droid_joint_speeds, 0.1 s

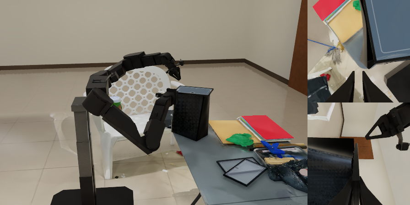R joints -51 11 41 -104 41 39 0, 601 103 340, 51 86 1, -3 0 100, 10. L joints 106 -54 -89 92 88 -1 -72, 645 271 387, 52 -17 -83, -58 -79 -20, 13. Torso joints 100. Base. Camera 270 -1754 958, 9 93 -34, 100 -10 0

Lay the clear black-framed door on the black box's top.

[0.00, -0.01, 0.00, -0.03, 0.00, 0.00, 0.00, 1.00, 0.00, 0.00, 0.00, 0.00, 0.00, 0.00, 0.00, 0.86, 0.000, 0.000, 0.000, 0.00]
